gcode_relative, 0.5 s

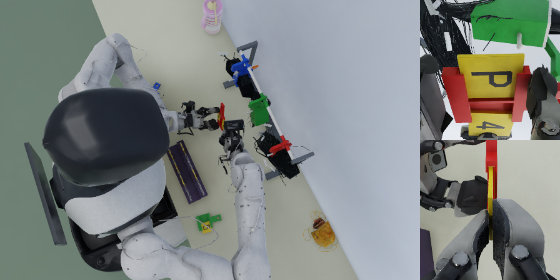R 393 60 209, 9 86 -49, 95 -22 -22, 2. L 392 135 161, 95 -22 -22, 30 52 80, 60. Camera 193 -221 1330, 11 23 -97, 92 -40 1

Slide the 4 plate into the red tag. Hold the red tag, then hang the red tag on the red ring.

T1 G91 G1 X0.9 Y4.4 Z0.3 A-3.2 B0.8 C1.1 S0.0
T2 G91 G1 X0.3 Y0.0 Z0.6 A-0.1 B-0.1 C0.0 S18.7
